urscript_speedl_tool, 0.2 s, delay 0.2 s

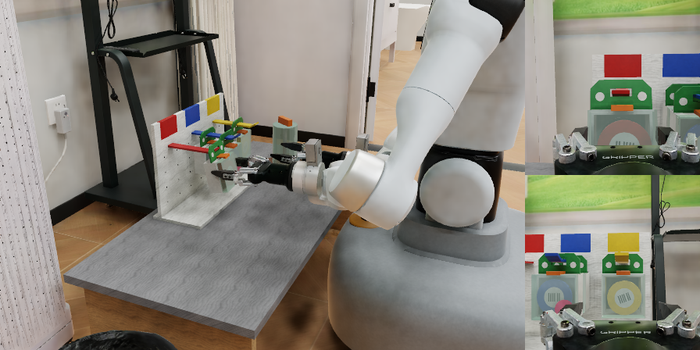R 40 486 1350, -93 -11 34, 34 0 94, 91. L -100 464 1167, -94 0 34, 34 0 94, 76. Camera 877, 0 38 92, 100 0 0

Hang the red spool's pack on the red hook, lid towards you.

speedl(in_tool([0.000, 0.000, 0.000, 0.00, 0.00, 0.00]), a=5) # right
rq_move(22) # right
speedl(in_tool([0.000, 0.000, 0.000, 0.00, 0.00, 0.00]), a=5) # left
rq_move(97) # left
